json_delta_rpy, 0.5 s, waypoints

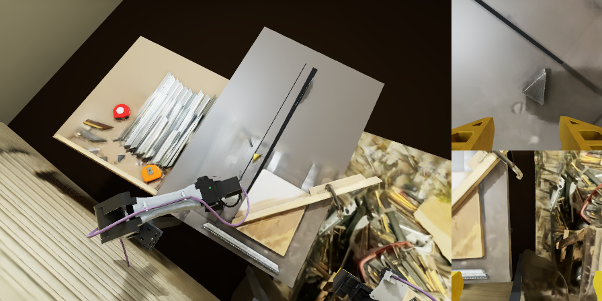R 273 -350 301, 44 0 -90, 3 -100 1, 93. L 259 108 52, 5 -5 -100, -77 -64 -1, 44. Camera 225 40 1017, 21 14 -97, 55 -83 0

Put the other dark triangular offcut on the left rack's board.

{"right": {"position": {"x": -0.1, "y": 0.1, "z": 0.2}}, "left": {"position": {"x": 1.4, "y": -6.9, "z": -13.4}, "rotation": {"roll": 0.9, "pitch": 0.5, "yaw": -1.2}}}
